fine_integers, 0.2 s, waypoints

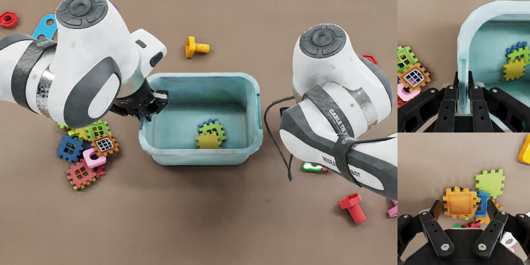R 524 -248 27, 2 -22 -97, 20 -95 22, 78. L 489 130 101, 1 -12 -99, 7 -99 12, 14. Camera 150 0 856, 38 2 -93, 6 -100 1
52415,-24827,2731,29004,2948,21,7758,48879,12953,10076,30188,1048,133,1432

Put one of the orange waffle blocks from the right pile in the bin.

52844,-24419,1964,28953,2906,203,7792,48874,12999,10110,30300,914,112,12
